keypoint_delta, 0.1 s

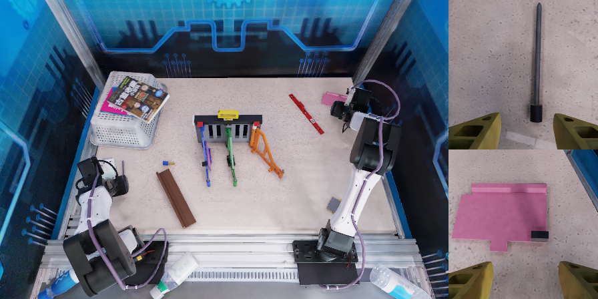R 488 930 713, 16 67 72, 97 4 -25, 49. L -393 909 370, -14 87 47, 97 2 25, 39. Camera 970, -1 87 49, 100 1 0

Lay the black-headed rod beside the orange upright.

R503500504516496503506493500 L502510505505497502513500509
